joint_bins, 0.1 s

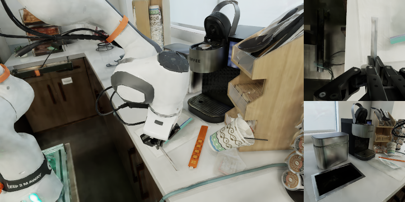R joints -24 -3 2 -147 26 135 48, 398 -102 50, -1 33 -95, 100 0 -1, 9. Camera 204 -545 500, 34 80 -50, 90 -43 -9

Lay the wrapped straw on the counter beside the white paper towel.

128 128 128 128 128 128 128 23
